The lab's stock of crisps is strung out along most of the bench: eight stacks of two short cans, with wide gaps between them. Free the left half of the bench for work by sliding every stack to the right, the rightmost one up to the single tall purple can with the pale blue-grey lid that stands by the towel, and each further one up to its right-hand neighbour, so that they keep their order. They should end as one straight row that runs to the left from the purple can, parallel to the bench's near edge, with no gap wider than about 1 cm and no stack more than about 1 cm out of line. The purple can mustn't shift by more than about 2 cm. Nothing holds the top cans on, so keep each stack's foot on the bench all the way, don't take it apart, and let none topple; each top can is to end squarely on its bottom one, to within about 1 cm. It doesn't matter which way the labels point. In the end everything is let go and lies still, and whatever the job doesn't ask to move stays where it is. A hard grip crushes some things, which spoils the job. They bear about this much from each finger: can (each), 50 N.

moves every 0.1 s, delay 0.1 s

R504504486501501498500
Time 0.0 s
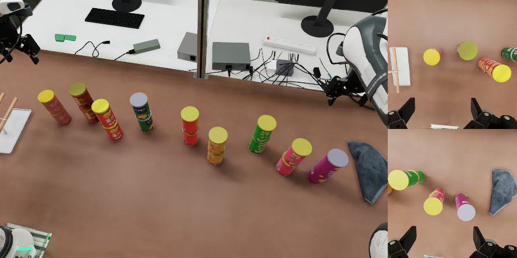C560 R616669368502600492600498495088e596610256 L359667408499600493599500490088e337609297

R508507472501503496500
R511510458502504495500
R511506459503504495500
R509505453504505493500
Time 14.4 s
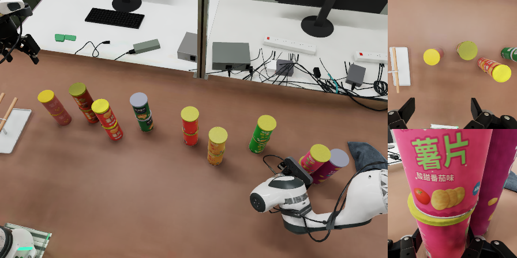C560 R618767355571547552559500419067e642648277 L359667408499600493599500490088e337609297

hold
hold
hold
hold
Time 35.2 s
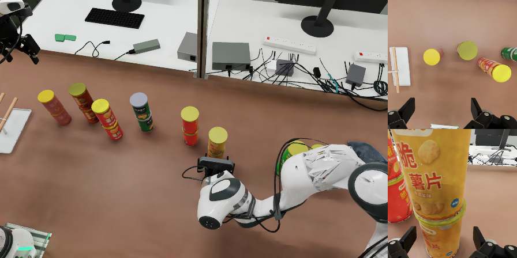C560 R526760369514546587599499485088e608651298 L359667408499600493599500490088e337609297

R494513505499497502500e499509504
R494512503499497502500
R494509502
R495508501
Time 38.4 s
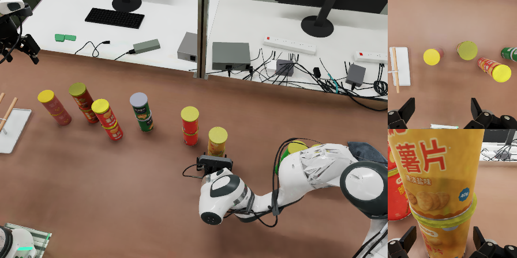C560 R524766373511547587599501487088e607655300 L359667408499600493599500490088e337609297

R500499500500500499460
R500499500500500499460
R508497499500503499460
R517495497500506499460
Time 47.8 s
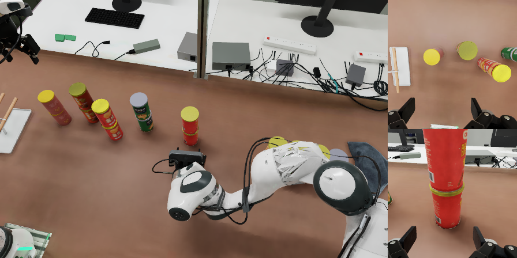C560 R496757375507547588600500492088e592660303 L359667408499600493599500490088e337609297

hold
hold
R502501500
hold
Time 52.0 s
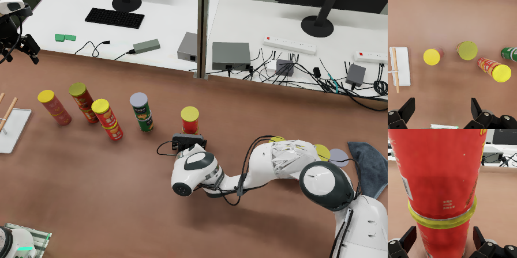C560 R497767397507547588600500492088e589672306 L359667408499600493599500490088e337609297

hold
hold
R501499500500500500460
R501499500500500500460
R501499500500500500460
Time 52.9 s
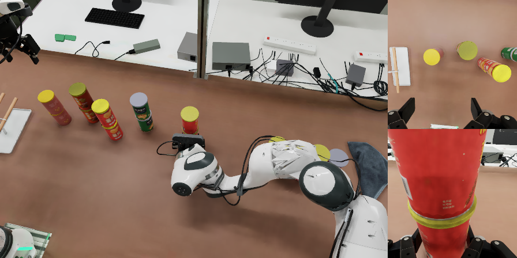C560 R497767398508547588600499491067e589672306 L359667408499600493599500490088e337609297

R552489463500520501490
R562489455499523501490
R568489452500524501490
R571489453500524500490e515465491
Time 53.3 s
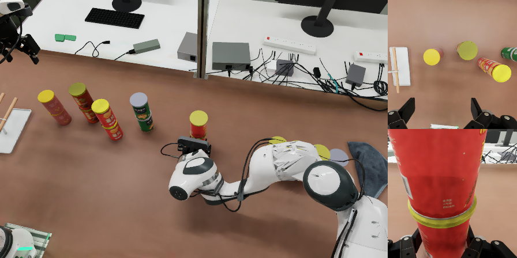C560 R508767391523547585596500474067e591670306 L359667408499600493599500490088e337609297

R572489455501524500490e513465490
R572489458501524500490
R572488459501524500490
R571488462501524499490
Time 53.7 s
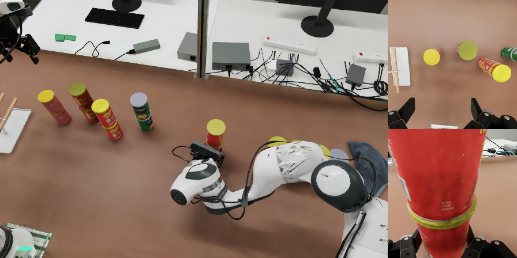C560 R526767381543548577587500452067e594666305 L359667408499600493599500490088e337609297

R569488463501524499490
R568488466501525499490
R566488467501525499490
R558488472501521499490e514481493
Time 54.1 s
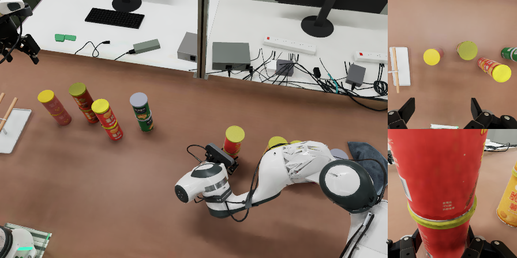C560 R544767373560548564573499432067e598664304 L359667408499600493599500490088e337609297

R549488476501517499490e513482493
R536488480501512499490
R528489482501508499490
R521490483502505499490
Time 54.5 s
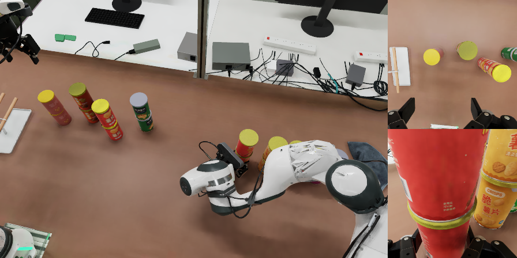C560 R556767370569549554562499422067e601664304 L359667408499600493599500490088e337609297

R517492484502504499490
R515492484501503499490
R515492485501503498490
R515492485501503498490
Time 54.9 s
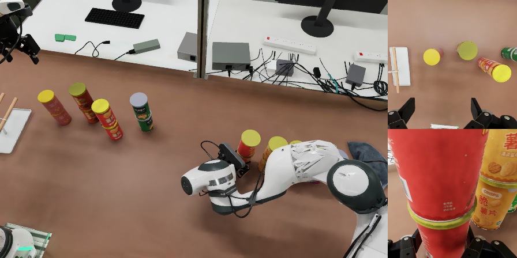C560 R557767370569548553561500421067e602663303 L359667408499600493599500490088e337609297

R514492485501503498490
R517494484501503498490
R519497484501503499490e510493496
R516497486e510493496
R513497489
R510497490
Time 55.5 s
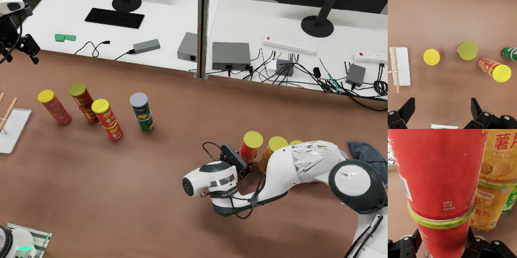C560 R559767368571548552559500420067e603663303 L359667408499600493599500490088e337609297

R509497491
R511496491
R513496490
R512496491
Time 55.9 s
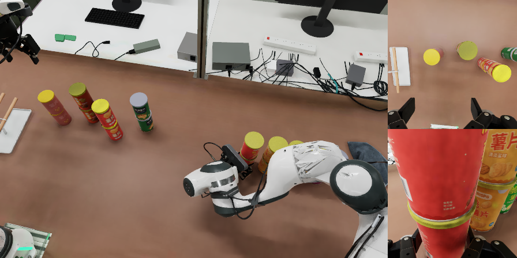C560 R560767367571548552559500419067e604663303 L359667408499600493599500490088e337609297

R509496493
R506496495
R504496496
R506498495
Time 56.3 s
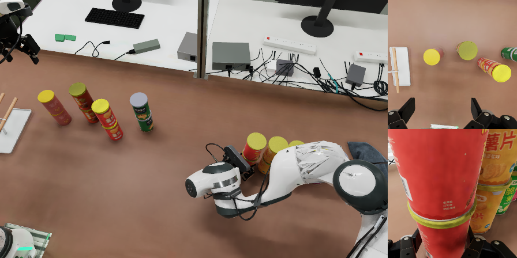C560 R562767366571548552559500419067e605662303 L359667408499600493599500490088e337609297

R508501495
R507501495
R506501496e506501499
R505501497e505501499
R504501498
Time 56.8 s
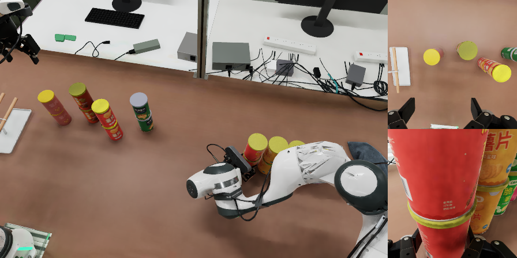C560 R563767366571547552559500419067e606662302 L359667408499600493599500490088e337609297

R503501498
R503501498
R502501498
R502501499
hold
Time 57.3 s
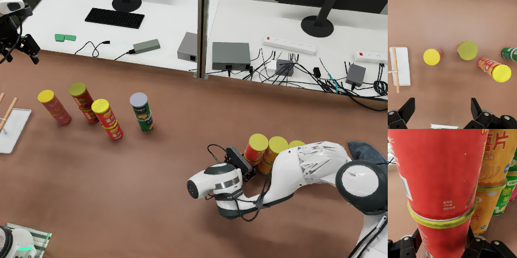C560 R564767365571547551558500419067e606662302 L359667408499600493599500490088e337609297

hold
hold
hold
hold
R500501500500500500521 L506506488502497504500
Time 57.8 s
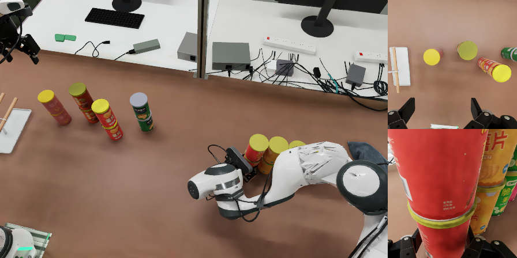C560 R564767365571547552559500419067e607662302 L359667408499600493599500490088e337609297

R500501500500500500521 L511513476504495509500
R500501500500500500521 L514518467506493512500
R494499496500500500516 L520524464509493514500
R486496493 L522527465511493515500
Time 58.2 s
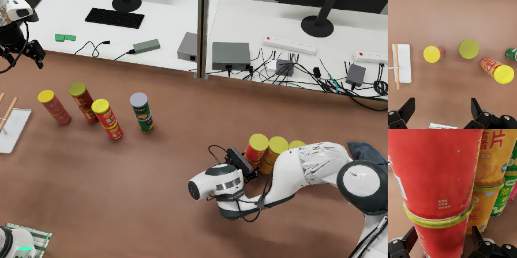C560 R565767365572547551558500419086e607662302 L363670404492600494600507494088e338608294

R482494491e495508503 L520528469511494514500
R476490483e491508504 L521530473512495514500
R471488475 L523531477513495514500
R469489471500499500500 L523530480514496513500
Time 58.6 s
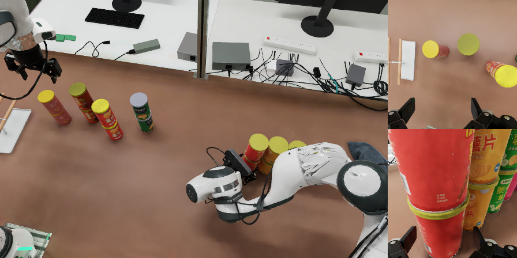C560 R562766362571547552559501419088e607663302 L372678396479598502598521501088e339607286

R478489466499496499500 L527528481515497512500
R488488463499493499500 L528527483516498511500
R497486461498491499500 L529525484516499511500
R512485464499490499500e526481488 L531524485516500510500
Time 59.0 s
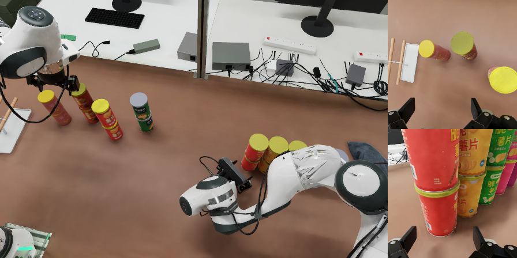C560 R555764352568547556563501423088e606663302 L382687392466593514594533507088e341606283

R525483470500489499500e536476482 L533523486516501508500
R533483476501488499500 L535523489516502507500
R538485481501490499500 L536523491516504506500
R538487484501492499500 L538524493515505505500
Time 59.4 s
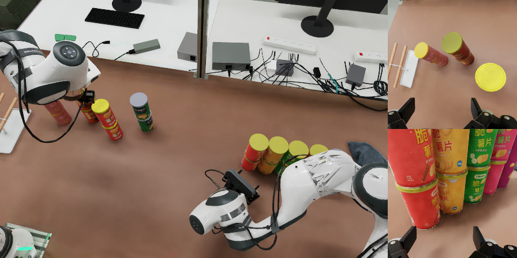C560 R562762342563549561569500428088e615660299 L393694387459587528591540512088e343607282

R537487487501493498500 L540525494515506504500
R536487491501494498500e532475472 L541525494514507502500
R535488493501494498500e531477472 L542526494513508501500
R536490494501495498500 L543525494512508500500
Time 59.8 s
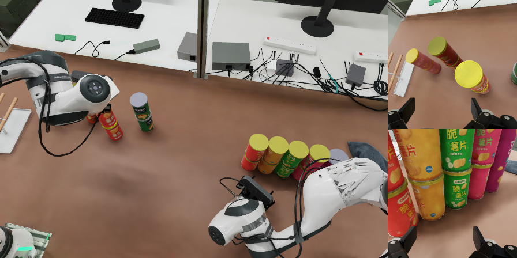C560 R574762337560549563572501430088e628656292 L406700385458580543590542512088e346607284

R537492495500496498500 L542526495512509499500
R538493496500496497500 L542528496511510497500
R538493498500496496500e522475466 L542529497511510496500
R535493499500495496500e518476469 L539533498510510496500
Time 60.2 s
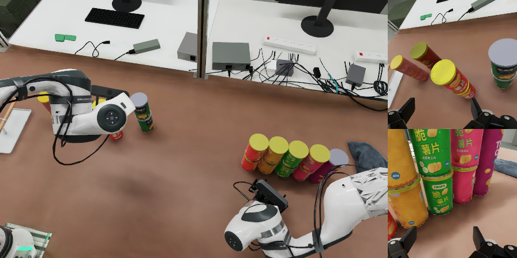C560 R586762334560549563572502430088e639653283 L418707383463575555591540508088e350609288

R532495499500496496500 L538535499510511495500
R529497500500496496500 L537537499510511494500
R524497502500496496500 L533541501510511493500
R519497504500496496500 L529544502510510492500
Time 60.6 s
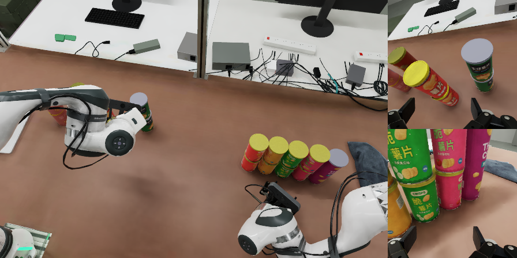C560 R595762331560549563572503430088e646651275 L430716383473570567594535501088e354611293

R516496505500496496500e501485487 L526545503510510491500
R511495506500496496500e500489491 L521548505509510490500
R507495506500496496500 L517549507509510489500
R504496506500496496500 L513547507508509488500
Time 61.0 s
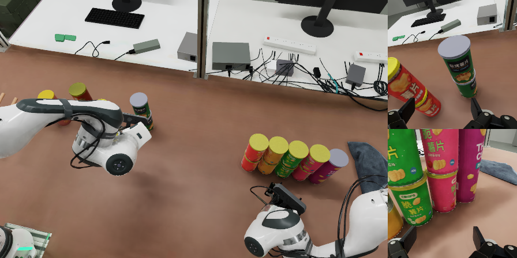C560 R599762331559549564572503431088e648649271 L438728386487563577596527494088e359614300

R502497507500496496500 L509548507508508487500
R501496507500497496500e498496499 L507547507507508487500
R501496507500497496500e499497499 L506545506506507488500
R502496507500498497500 L505534502504505491500
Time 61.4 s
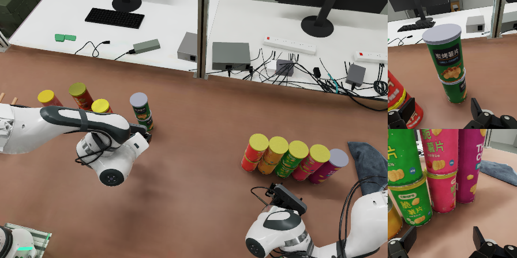C560 R600762331559548565573502432088e649649271 L440742390501556583598516488088e363619308

R502497505 L504528501503504492500
R503498504 L504522502503504492500
R503498504 L504518503504504492500
R502499503 L502518503503503493500
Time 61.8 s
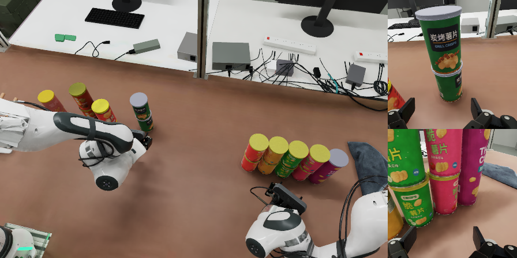C560 R600762332559547566574500433088e648649271 L441751391509553585598509484088e365623314

R501500502 L501516502503502494500
Re505506498 L501514501503502495500
Re506507498 L502512501503502496500
L502512501503502496500
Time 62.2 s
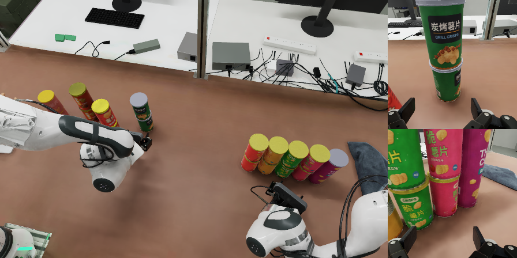C560 R600761333559546566574500433088e648649270 L440755393513550586598504482088e367625317

R499501498 L502511501502502496500
R498502498 L502511501502502496500
R498502498 L502508500502501497500
R498502498 L502505499e500505507
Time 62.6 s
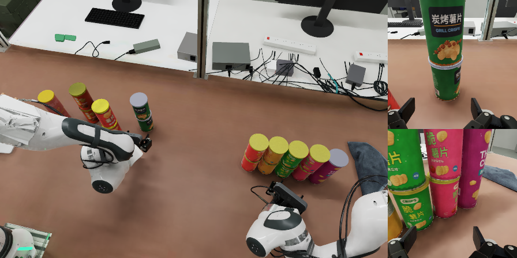C560 R601761333559546566575500433088e648649270 L440757393516548586598502481088e367627318

R498502498 L503503499e499503505
R498502498 L504502498
R499502498 L503502499
L502503499
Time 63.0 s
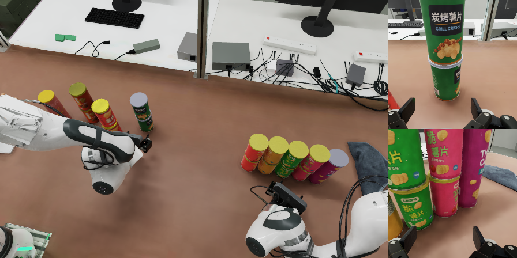C560 R600761332559546566574500433088e649650271 L441758393516547587598502481088e368627319

L501503499
L500503499
hold
hold
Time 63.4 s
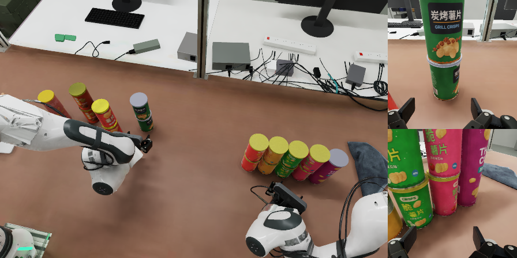C560 R600762332559547565574500433088e650651270 L441759393517547587598500481088e368628320

hold
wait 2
L502500515
L505501530
L506503536
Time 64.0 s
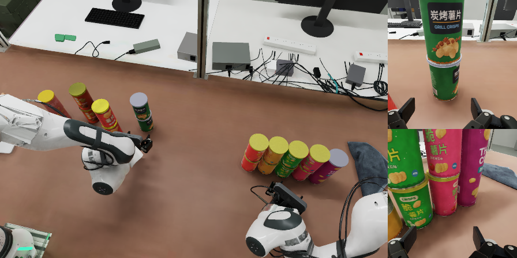C560 R600762332559547565574500433088e650651270 L441758394517546587598500481088e367629321

L506511539
L507517535497501502500
L507519531497502502500e499522525
L508518526497502503500e498521523
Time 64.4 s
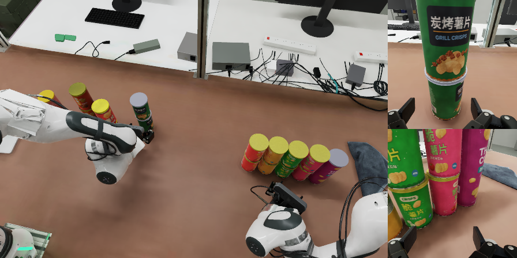C560 R600762332559547565574500433088e650651270 L442759405517545588598498482088e367632325

L507515519498502503500
L507512512498502503500
L507510508498503503500
L507507504498503503500
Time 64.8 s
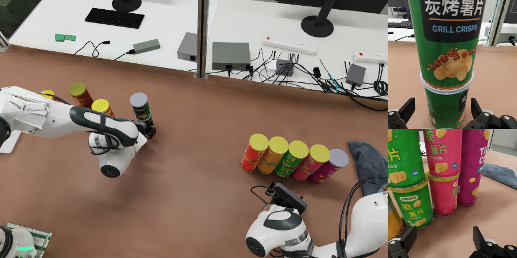C560 R600762332559547565574500433088e650651270 L443762411516545588598498483088e367637330

L506506503498503503500
L504504502498502503500
L503504501498502503500
L503504501498502503500
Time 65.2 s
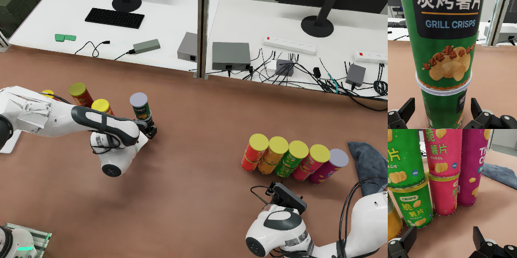C560 R600762332559547565574500433088e650651270 L444763412517545588598498482088e367638331

L502504500498502503500
L502505503498502502500
L501506505
L500505504
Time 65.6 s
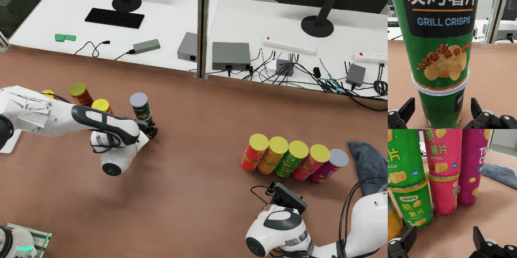C560 R600762332559547565574500433088e650651270 L445764412518547587598499481088e367638331

L500504503e497505506
L500502501e497503505
hold
L501501502
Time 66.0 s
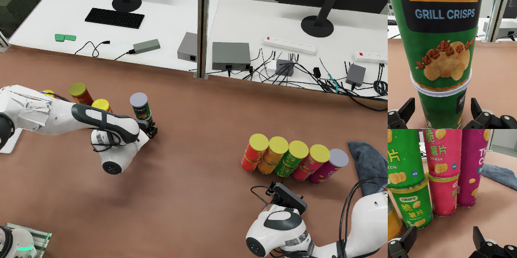C560 R600761332559547565574500433088e650651270 L444765413517548586598499481088e366639333

L502502503
L502503503
L502503502
L501502501
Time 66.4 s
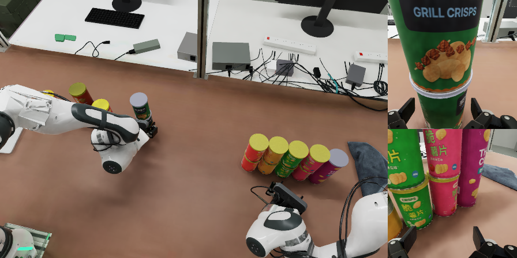C560 R600761332559547566574500433088e650651270 L445766414518548586598499480088e366640333

hold
L501501502
L501503503
L501503503
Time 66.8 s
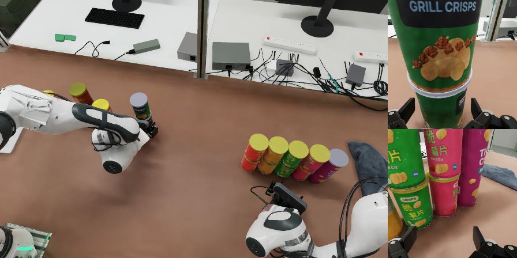C560 R600761332559547566574500433088e650651270 L445766414518548586598499480088e366641334

L500503502
L500502501
hold
hold
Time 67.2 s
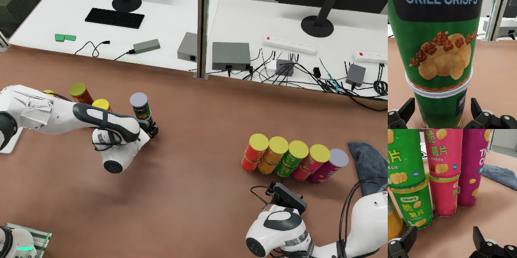C560 R600761332559547566574500433088e650651270 L445767415518548586598499480088e366641334

hold
hold
L500499500501500500460
L500499500500500500460
L500500500500500500460
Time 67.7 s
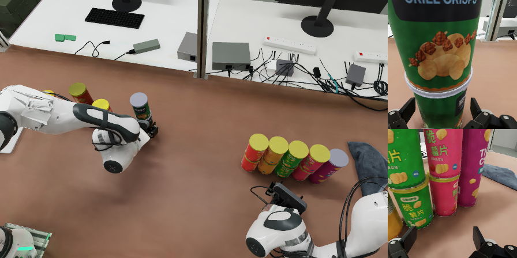C560 R600761332559547566574500433088e650651270 L445767415518548586598499480078e366641334

L499500500500500500460
L508499494500502500460
L517499488500504500460
L534500477500507500460
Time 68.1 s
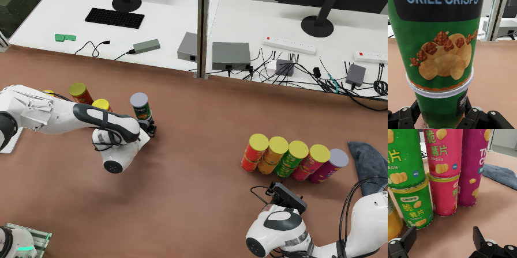C560 R600761332559547566574500433088e650651270 L446767414519548586598499479067e367642334

L549500469500510500490
L559501464500512500490
L564501462500514500490e518512497
L565501463500514500490e519514498
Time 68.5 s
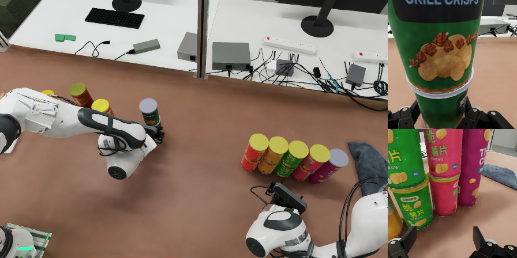C560 R600761332559547566574500433088e650651270 L458767406527548584595499470067e370643334

L564501466500514500490
L563501469500514500490
L564501469500514500490
L565500469500515500490
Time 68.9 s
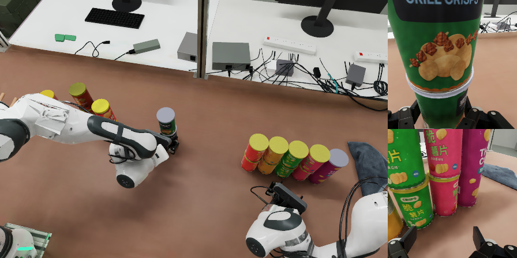C560 R600761332559547566574500433088e650651270 L477767395538547579590500457067e375647333

L567500469499515500490
L568500470499515500490
L569500471499515500490
L570500473500516500490
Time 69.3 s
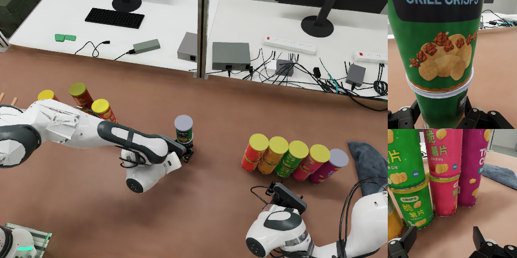C560 R600761332559547566574500433088e650651270 L495766386549548573583500444067e381653332

L571500473500516500490
L572500474500516499490
L573500474499517499490
L575501475499517499490
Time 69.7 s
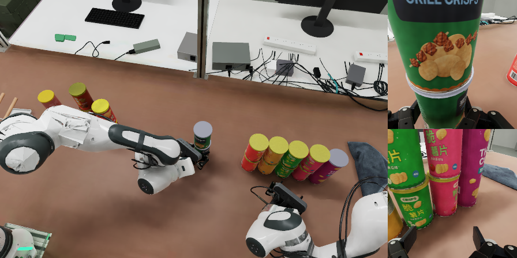C560 R600761332559547566574500433088e650651270 L514766378560548565573500432067e387661331

L575501477499517499490
L566500481500513499490
L557500484499510499490
L541500488499506499490
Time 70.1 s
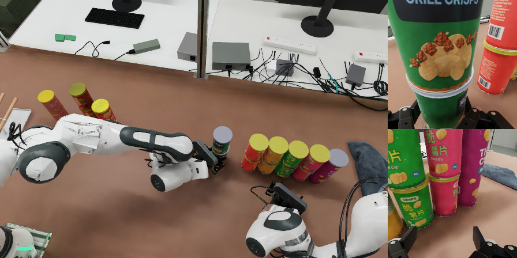C560 R600761332559547566574500433088e650651270 L533766372569547555562501422067e393673329

L530498490498503499490
L521498491
L516497490
L513497489498502500490
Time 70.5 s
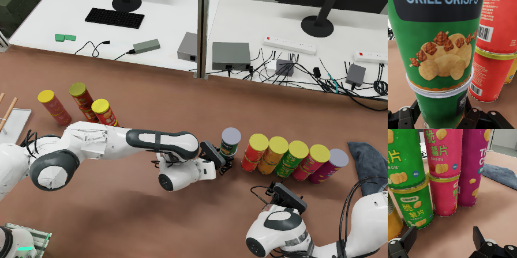C560 R600761332559547566574500433088e650651270 L539767372570547554560501420067e397681326

L510497489498502500490
L509497489497502500490
L509497489497502500490
L511498488497501500490
